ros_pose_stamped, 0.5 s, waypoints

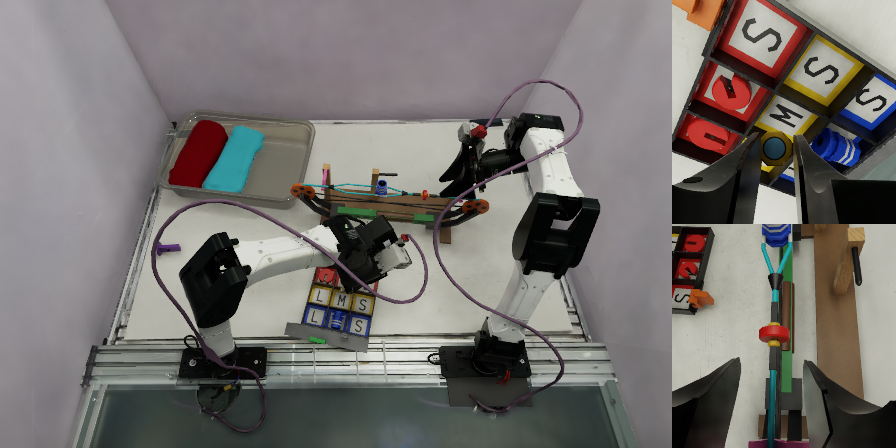R 363 -221 210, 8 92 -39, 99 -13 -9, 43. L 169 -3 76, 8 -23 -97, -95 -32 0, 21. Camera -172 23 944, 51 2 -86, 0 -100 -2
right_pose: {position: {x: 0.3631, y: -0.2213, z: 0.2104}, orientation: {x: -0.643, y: -0.531, z: -0.388, w: 0.393}}
right_gripper: {position: 0.0428}
left_pose: {position: {x: 0.1687, y: -0.0028, z: 0.0764}, orientation: {x: 0.807, y: -0.577, z: 0.101, w: 0.070}}
left_gripper: {position: 0.0210}

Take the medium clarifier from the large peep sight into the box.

right_pose: {position: {x: 0.3628, y: -0.2209, z: 0.2095}, orientation: {x: -0.644, y: -0.529, z: -0.385, w: 0.396}}
right_gripper: {position: 0.0436}
left_pose: {position: {x: 0.1533, y: 0.0129, z: 0.0720}, orientation: {x: 0.804, y: -0.588, z: 0.073, w: 0.054}}
left_gripper: {position: 0.0110}
